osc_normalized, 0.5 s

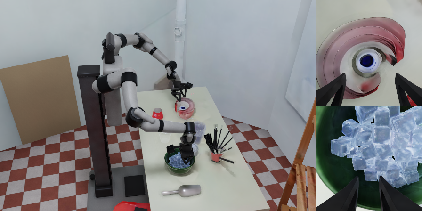R 373 -394 70, 0 0 -100, 5 100 0, 27. L 457 161 126, 28 -25 -93, -66 -75 0, 66. Camera 63 -1591 1285, 11 82 -56, 99 -13 0

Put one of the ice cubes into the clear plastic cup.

[-0.003, -0.005, -0.013, -0.002, 0.003, 0.002, 0.41, 0.000, 0.000, 0.000, 0.000, 0.000, 0.000, -0.47]
